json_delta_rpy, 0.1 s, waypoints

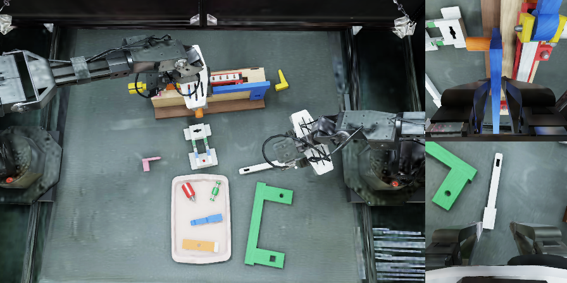R 28 -228 77, -5 31 -95, 92 37 8, 37. L 178 -16 111, 3 -25 -97, 99 12 0, 12. Camera -180 -17 993, 25 -1 -97, 1 -100 1

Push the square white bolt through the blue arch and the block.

{"right": {"position": {"x": -5.7, "y": -10.1, "z": -15.9}, "rotation": {"roll": 0.2, "pitch": 3.4, "yaw": -7.3}, "grip": 0.63}, "left": {"position": {"x": 0.1, "y": -0.3, "z": 0.4}, "rotation": {"roll": 0.1, "pitch": 0.0, "yaw": -0.2}, "grip": 0.00}}
